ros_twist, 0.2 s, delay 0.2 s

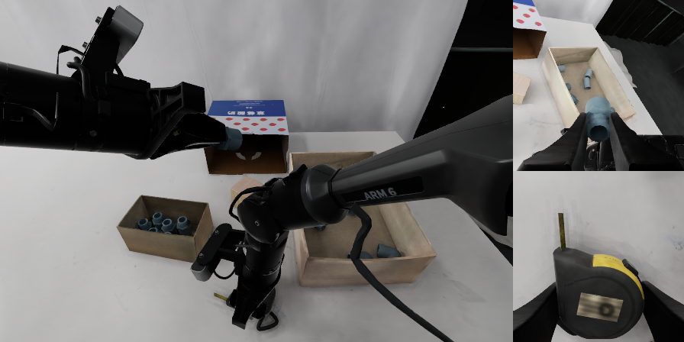R 190 -20 25, 2 9 -100, 93 -36 -1, 68. L 229 31 325, 55 -69 -48, -44 -72 54, 18. Camera -33 -29 482, 77 1 -63, 1 -100 -1

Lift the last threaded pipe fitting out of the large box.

right_twist: {linear: {x: 0.017, y: -0.012, z: 0.126}, angular: {x: 0.04, y: -0.01, z: -0.06}}
right_gripper: {position: 0.086}
left_twist: {linear: {x: 0.066, y: 0.079, z: -0.137}, angular: {x: 0.55, y: 0.48, z: 0.06}}
left_gripper: {position: 0.000}
